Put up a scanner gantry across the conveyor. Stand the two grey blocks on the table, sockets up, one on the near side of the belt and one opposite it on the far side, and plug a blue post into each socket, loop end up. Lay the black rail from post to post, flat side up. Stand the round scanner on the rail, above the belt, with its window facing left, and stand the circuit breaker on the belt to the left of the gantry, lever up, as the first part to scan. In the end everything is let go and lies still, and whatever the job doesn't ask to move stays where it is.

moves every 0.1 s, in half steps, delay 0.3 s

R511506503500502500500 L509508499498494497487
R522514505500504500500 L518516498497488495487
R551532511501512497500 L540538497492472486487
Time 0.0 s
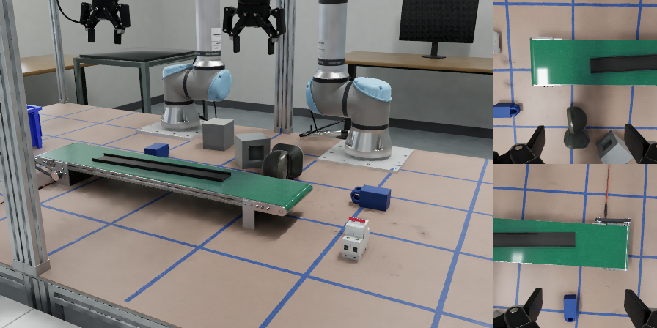C518 R405532607492599489411499546088 L504533556500600502412499548088

R578546516501518497500 L561556496487456482490
R613568525501526495500 L590582494477436474500
R643586530501532495500 L614604491470418469500
R665600535503538493500 L635622490460404466500
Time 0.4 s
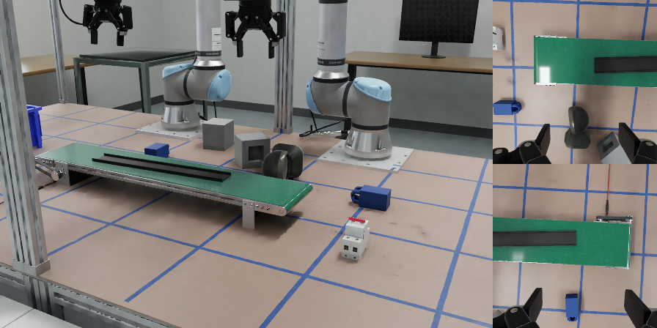C518 R408534608493599489413499549088 L507536556504600500409503542075

R678610539503540493500 L648634489453396465500
R685614542503542493500 L653638489447394467500
R689616544503544493500 L654638491441396468500
R690616543503544493500 L640626492444406473500
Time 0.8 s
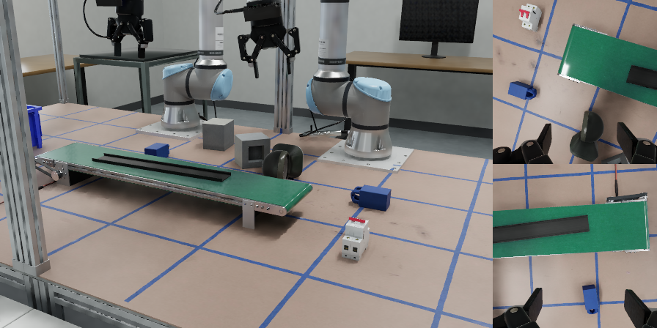C518 R426545611494599491420501560088 L521549555518598492402519507075

R691618545503544493500 L627612493444416478500
R691618545505544492500 L600588495455436483500
R691620545505544492500 L577566495464452487500
R693620544506544494500 L552542497476468491500
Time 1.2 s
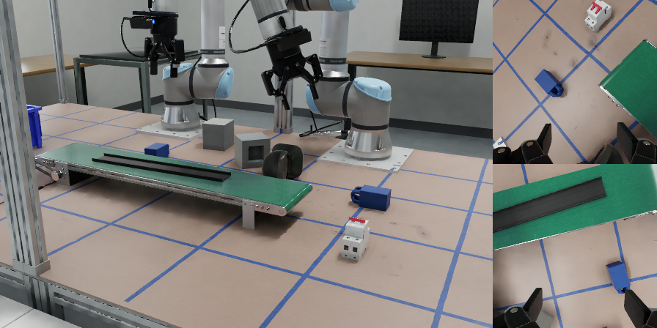C518 R448559616496600493432502573088 L538565553537591481412528462075

R693620544506544494500 L531524497485482495500
R693620544506544494500 L518514498492490498500
R690618543504544495500 L509508499496496500500
R675608541504540495500 L504504500
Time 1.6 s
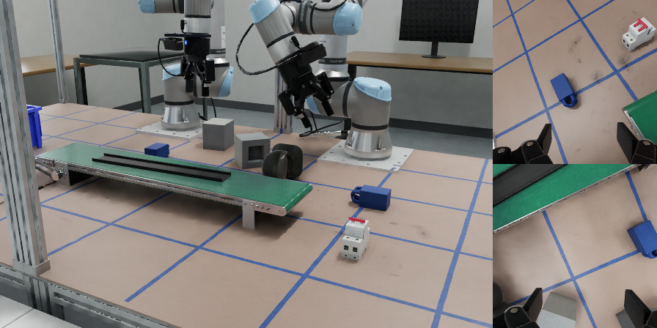C518 R468571621497600496445502583088 L546572553545586477422525443075

R658598537504538495500
R625578529503530498500
R596560523503522498500
R563540515502514499500
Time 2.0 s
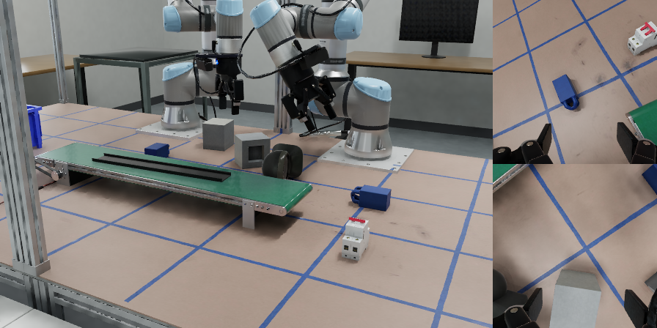C518 R493587626499600499462501593088 L548574553546586476424524440075

R538524509502508499500
R521512504
R510506501
R504502500
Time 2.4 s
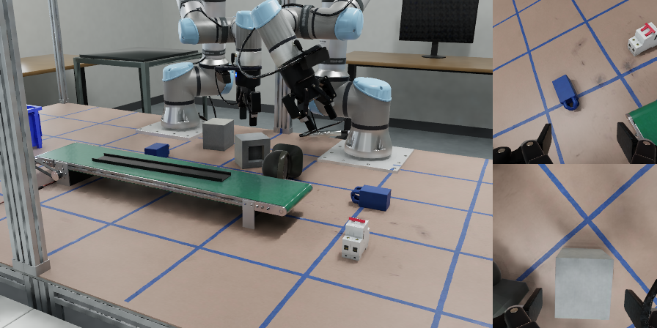C518 R503593629500600500470500595088 L548573553546586476424524440075

hold
hold
hold
hold
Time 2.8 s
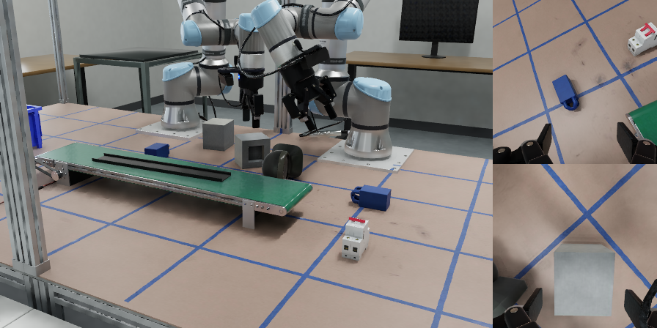C518 R505594629500600501471499596088 L548573553546586476423524440075

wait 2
R501508502
R502516503
R504534507
R505552511
R505556511
R504556510
R502552508
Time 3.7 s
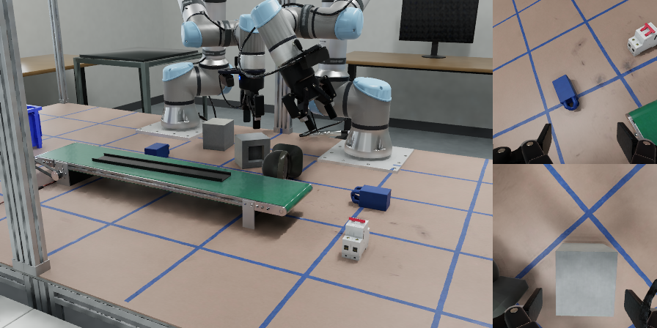C518 R506596629500600500471500596088 L548573553546586476423524440075

R501548506
R500550504
R500552504
R499546503
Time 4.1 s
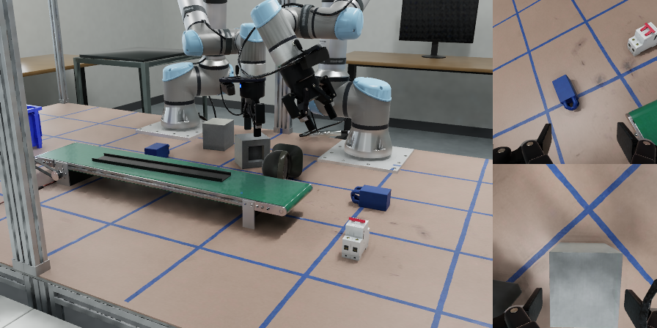C518 R506602630500600500471500596088 L548573553546586476423524440075

R499538503
R499528503
R498518504
R498512504500500500460
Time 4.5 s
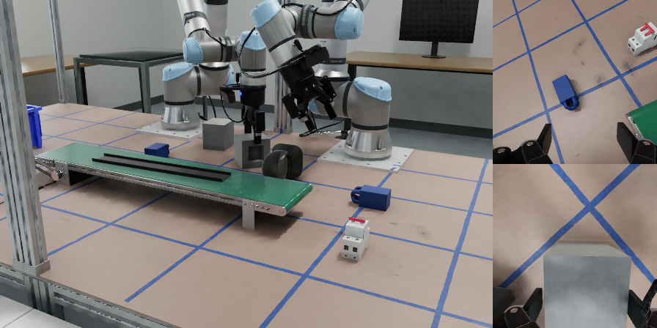C518 R506607630500600500471500596088 L548573553546586476423524440075

R498508504500500500460
R498506504500500500460
R499504503
R498502504503500501460
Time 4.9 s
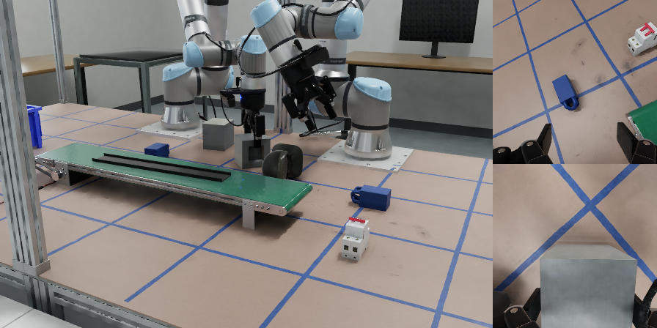C518 R506610630500600500471500596088 L548573553546586476423524440075

R498500504503500501460
R498500504503500501460
R498500504
hold
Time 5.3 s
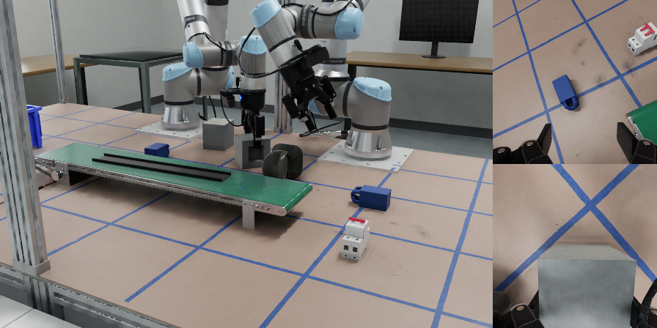C518 R506610630500600500471500596081 L548573553546586476423524440075

hold
R497496502
R495492499500504500490
R479486492500516500490
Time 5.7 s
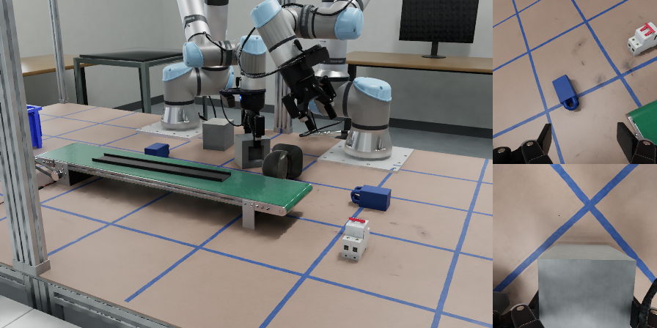C518 R506610630500600500471500596081 L548573553546586476423524440075

R466480483500528500490
R442474470498548501490
R424472460498564501490
R412476455498572501490
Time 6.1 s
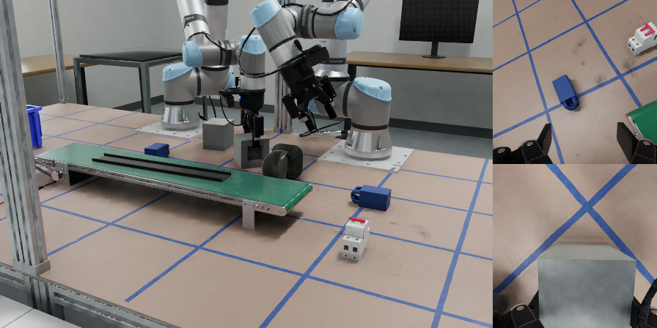C518 R505609630500600501475499597081 L548573553546586476423524440075

R405480452498576501490
R418486458498566501490
R434490465497554499490
R455492476497536499490
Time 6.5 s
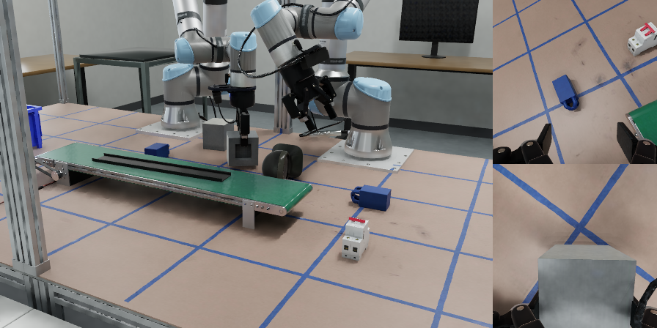C518 R497607626500600501496499600081 L548573553546586476423524440075

R475494485497522499490
R487496489499512498490
R494496494
R498498497
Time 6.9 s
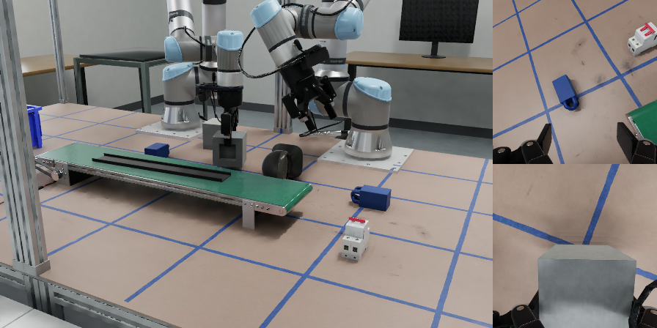C518 R489606622500600501520499598081 L548573553546586476423524440075

R499498498
hold
hold
hold
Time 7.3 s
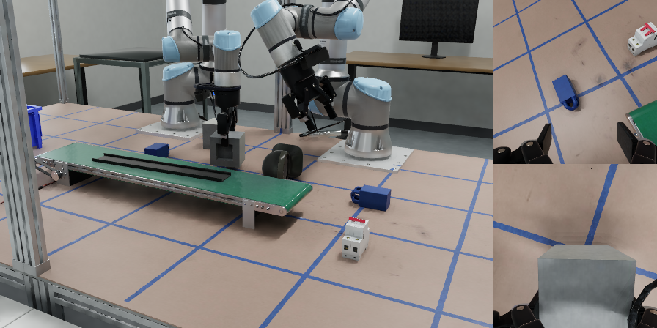C518 R488606622500600501523499597081 L548573553546586476423524440075

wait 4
R500506500
R502510499
R502520499501498502490
R502528499
R500528500
R498524501
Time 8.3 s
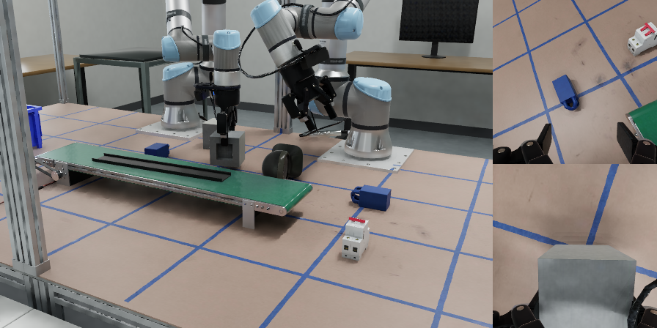C518 R488606621501600500524500597081 L548573553546586476423524440075

R499518503500498500514
R499514503500498500507
R499510503500498500507
R499508503500500500507
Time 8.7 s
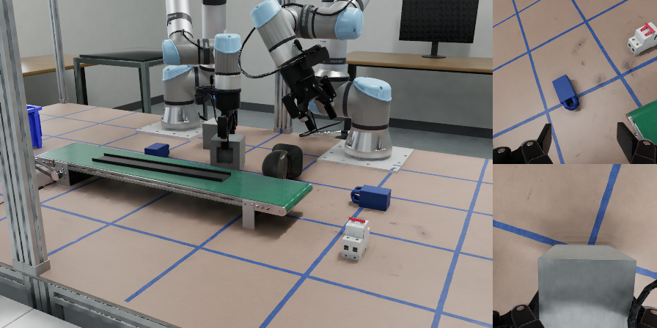C518 R488608621500600500523500597081 L548573553546586476423524440075

R499506503500500500507
R499504503
R499504503
hold
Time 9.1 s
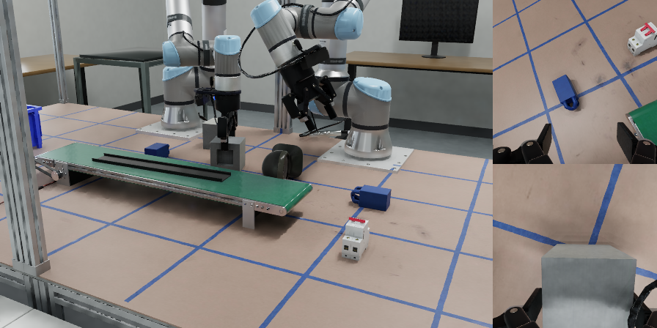C518 R488609621500600500523500597088 L548573553546586476423524440075

hold
hold
hold
hold
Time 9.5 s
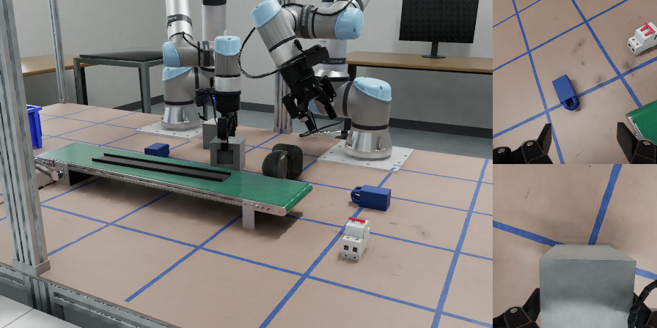C518 R488610621500600500523500597088 L548573553546586476423524440075

R500490500
R500482500
R499462498503504501500
R499444494504508500500
R494428487513524499500
R490416483520536497500
R483420475532558499460
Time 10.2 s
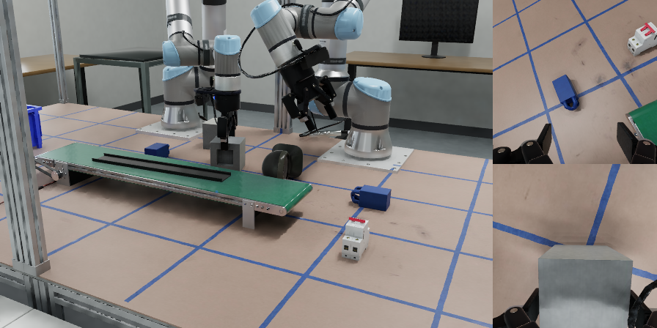C518 R488608621500600501523499597088 L548573553546586476423524440075

R478428469542576500460
R473444463553592505460
R471460459560604510490
R467476457564608517467
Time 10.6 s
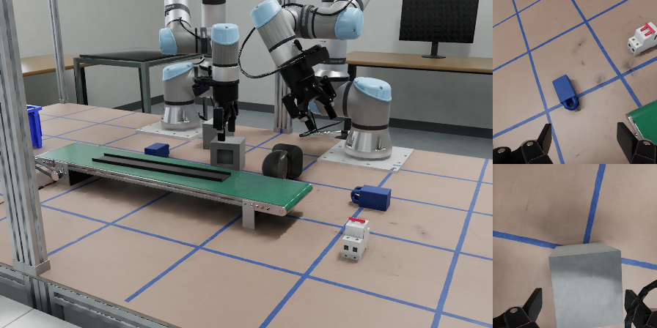C518 R486599619502599510540490591088 L548573553546586476423524440075

R467488457568610524482
R466502455571608532500
R466512455573606540500
R467526454575600546500
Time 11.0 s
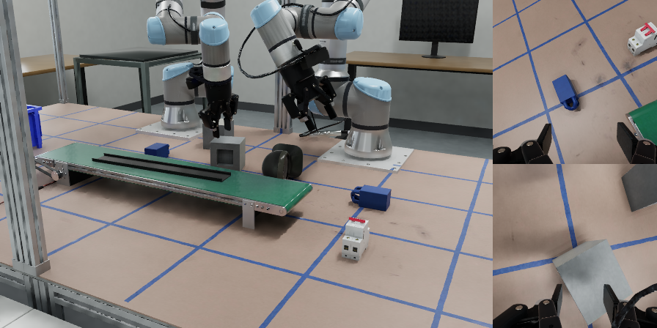C518 R482594614507594533574473562048 L548573553546586476423524440075

R467536454575596550500
R470540458571582551500
R473544463562572549500
R478538471550554540500
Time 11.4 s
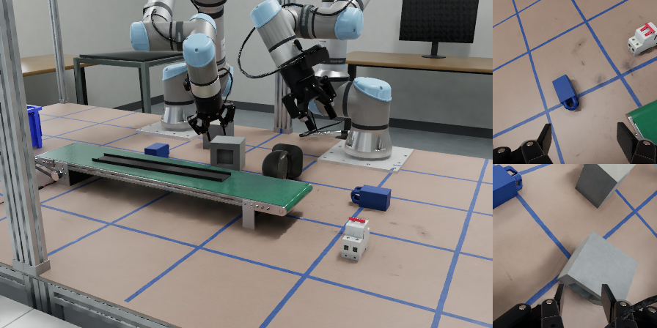C518 R479596609512582557596475515044 L548573553546586476423524440075

R484532477539540533500
R489520486525524522500
R494512490516514514500
R497506495509508506500
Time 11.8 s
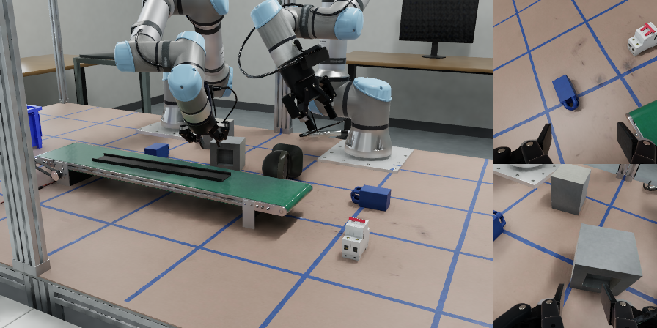C518 R475601605516568571598494483044 L548573553546586476423524440075

R498502497505504504500
hold
hold
hold
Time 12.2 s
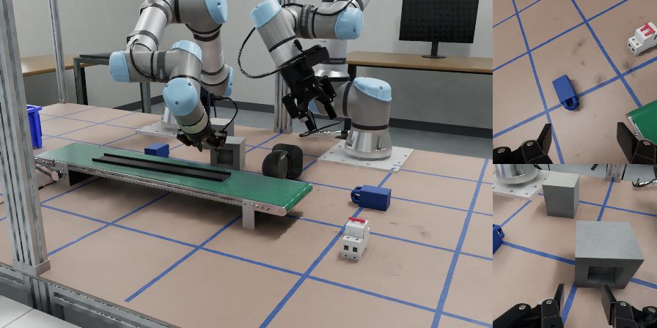C518 R475603604517564575597500478044 L548573553546586476423524440075

hold
hold
hold
R502506508 L506512499496496498500
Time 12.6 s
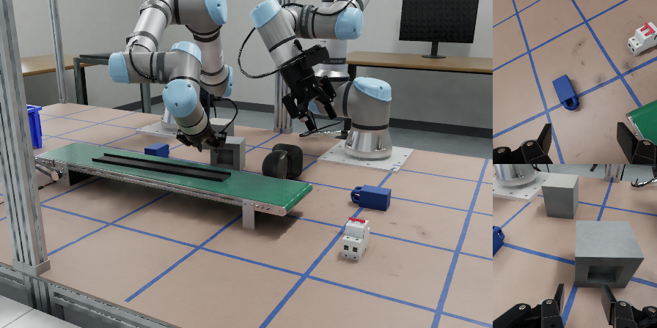C518 R475603604517564575597501477044 L548573553546586476423524440075

R504512514 L513522499493492497500
R508528533 L531554497485480495500
R512538547 L545584496477472493500
R516546556497500499500 L565620495464460491500
R516550561 L583650494454452490500
R516546556 L587654494450450491500
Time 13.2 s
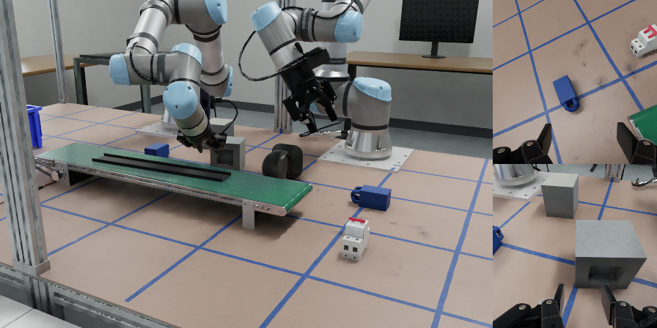C518 R475605605517564575597501477044 L549576553547584475426523437075

R514540550 L587652496450452491500
R510530539 L572624498458462493500
R508520528 L557598501466470495500
R504512518 L539564502479480496500
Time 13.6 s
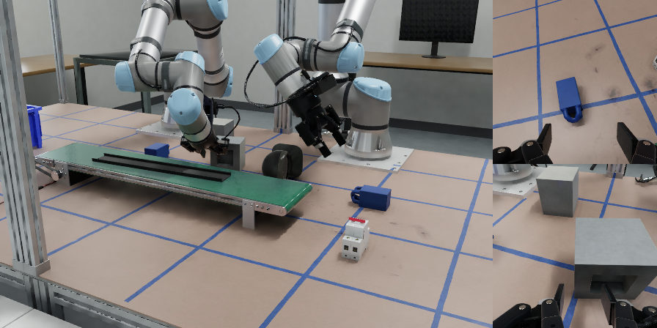C518 R476610612517564575597501477044 L558592551555578470439513422075

R504506510 L524538502487488498500
R501502506500500500460 L514520501493494500500
R502502503500500500460 L508510502
R502500503500500500460 L505506501
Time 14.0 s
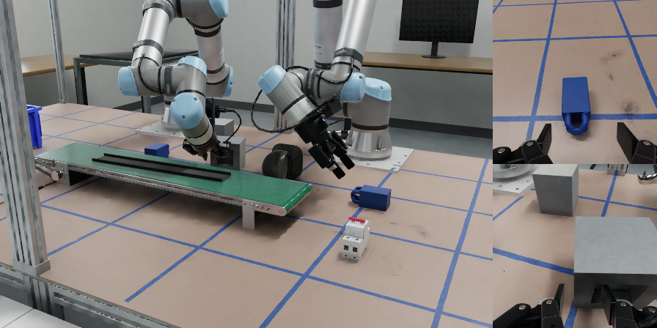C518 R477614616517564575597501477044 L565605551561572467451501413075

L503504501
R501500502499500498467
R500500500499500498479
R500500500499500498479
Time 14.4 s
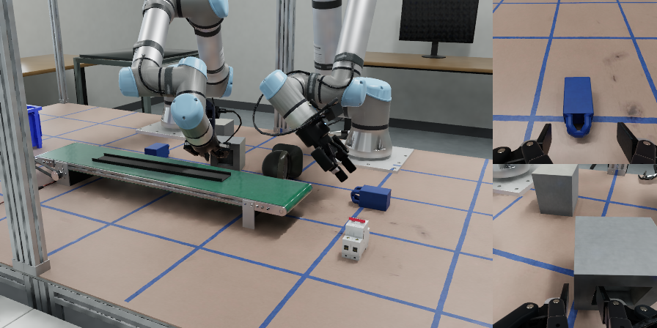C518 R477614616517564575597501477028 L566606551562571466452500412075

R500500500500500500479
hold
hold
R499490498 L506506499
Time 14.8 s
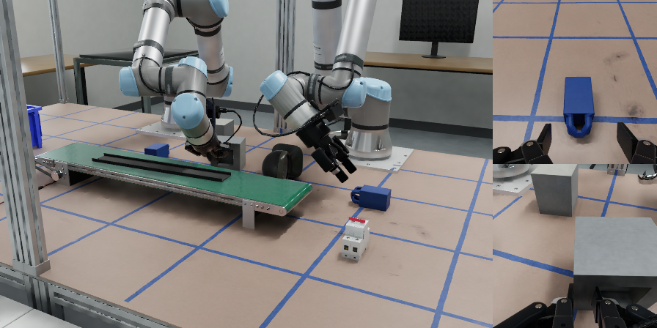C518 R478614616518564574597500477022 L566606551562571466452500412075

R499482498 L513512494
R497454495497498499490 L530530488
R494430490495498496490 L548546482501500497500
R481402469486494488490 L556554477
R470380448476490480490 L561560477
R450374411459482467490 L555554478
R434376381445476456490 L549548480
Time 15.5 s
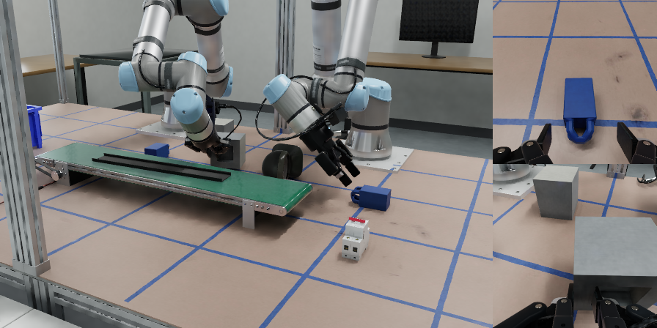C518 R477608615518565574597499477022 L570610550562571467452500412075

R417386352431468448490 L536536485
R405398333421462443490 L526526489
R396410318412456444490 L515518493
R392420308406452445490 L509512495
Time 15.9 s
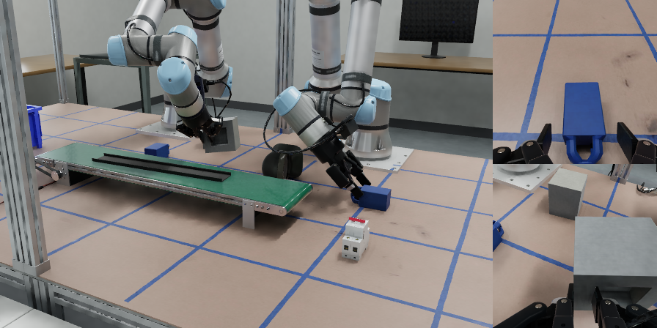C518 R471594605523574563597481486022 L576616547563570467453501412075

R388432301402448450490 L505508497500500500460
R386440298396446453490 L503504498500500500460
R384450294393444460490 L502502499500500500460
R383458293391442463490
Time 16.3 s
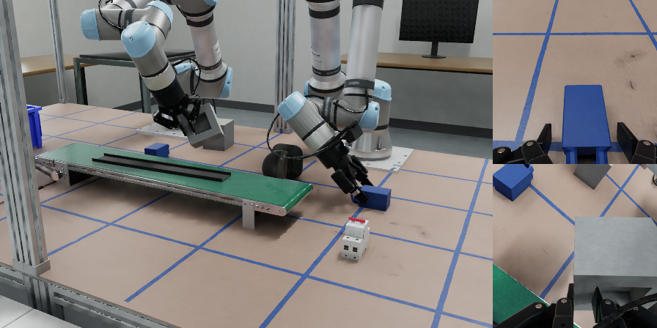C518 R461585586532585542591460510022 L578618546563570467453501412075

R383474293388442470490 L500500500500500500460
R380484292387442475490 L500500500500500500460
R388508306392448481490 L500500500500500500460
R394526319398452487490 L500500500500500500460
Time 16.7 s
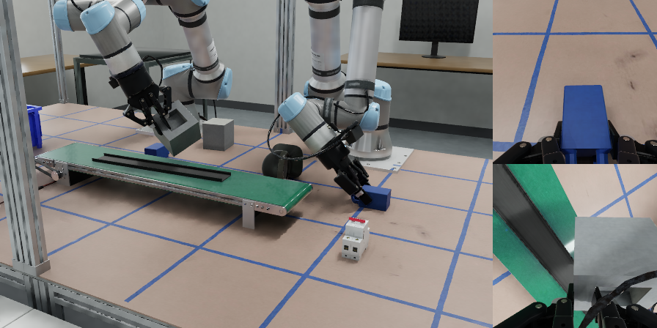C518 R446578558544589508574459553022 L578619546563570467453501412046

R414560351416462493490 L500500500500500500460
R430588381431472495490
R454606420454482498490
R473618451471488499490
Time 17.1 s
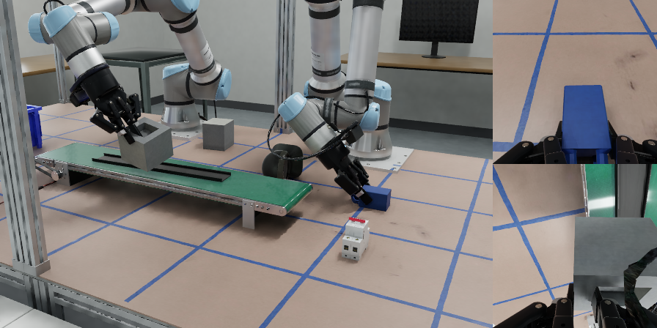C518 R434579538552584482559480578022 L578619546563570467453501412046

R484606474486494499490
R493588488493496500490
R497560495
R499538498
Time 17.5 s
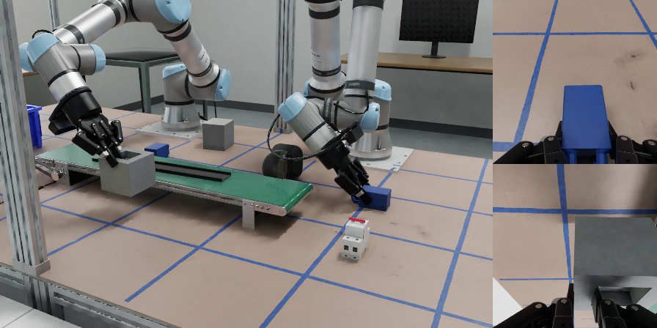C518 R427592526555577468551499586022 L578619546563570467453501412046

R500524500
R502514499
R502508499
hold
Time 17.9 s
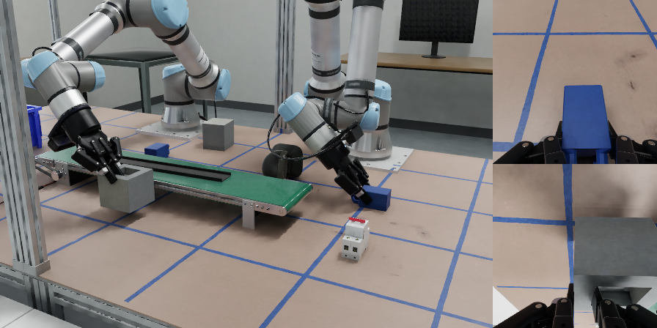C518 R427598525556577468550500587022 L578619546563570467453501412046

hold
hold
R500496500
R500496500
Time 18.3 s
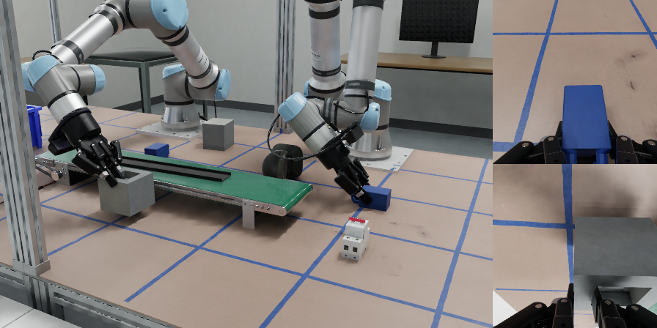C518 R427600525556577468550500587022 L578619546563570467453501412046

R500496500
R500496500
R500496500
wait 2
R499502498
R499510498
R499522498
R501532497
R501540497
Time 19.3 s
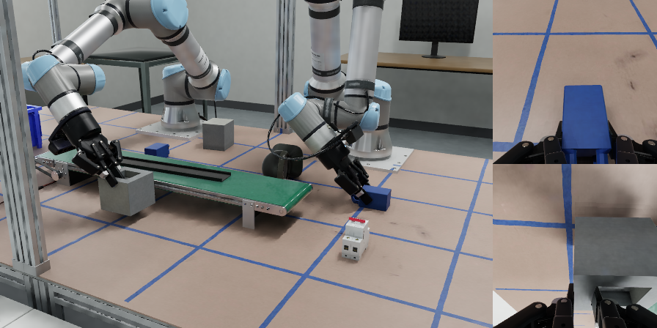C518 R427599525556577468550500587022 L578619546563570467453501412046

R500542500501502502490
R501536502
R501530502
R501524502502500499523
R501518502502500499523
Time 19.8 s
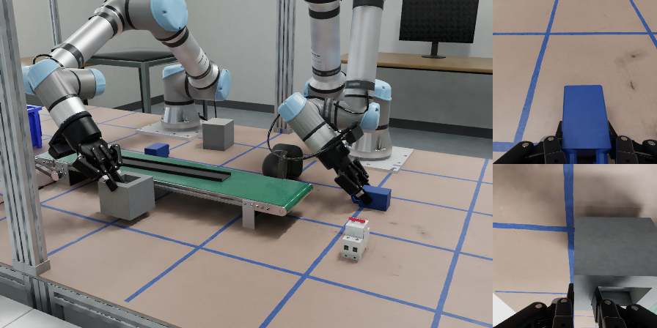C518 R427603524555577467550501586022 L578619546563570467453501412046

R501516502502500499523
R501512502502500499523
R499510503500500500521
R498508501500500500505
